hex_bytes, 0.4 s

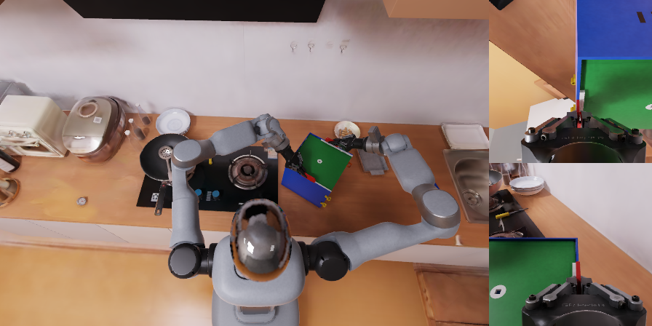R 390 1050 710, -67 57 48, 58 0 81, 6. L 253 1051 525, 62 64 -45, 59 0 81, 6. Camera 1257, -2 87 49, 100 2 0

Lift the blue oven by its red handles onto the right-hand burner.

8C57FC7717F97FA804FFF74F8027618038077F9FFF
